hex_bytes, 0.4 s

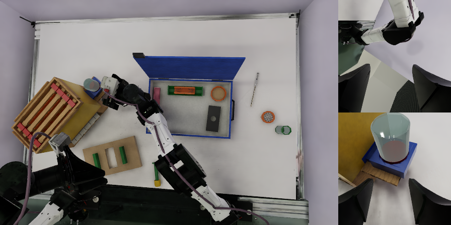R -362 829 129, -95 16 26, 28 10 96, 60. L -263 566 -138, 84 47 26, 30 -81 50, 68. Camera 896, -13 99 5, 99 13 0

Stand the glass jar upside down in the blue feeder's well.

7F67F97FD80A7F880D681800800800800800800538
